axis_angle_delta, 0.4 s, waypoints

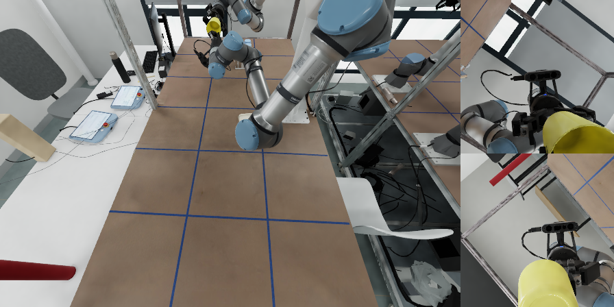R 501 -89 521, 1 100 0, -64 1 -77, 87. L 484 -22 490, 5 -99 9, 57 10 81, 3. Camera 377 1054 914, 3 -58 -82, -100 -4 -1

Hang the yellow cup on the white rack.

right position: 0.0 0.9 0.0; gripper: 4.8
left position: 0.0 0.0 0.0; gripper: 0.0
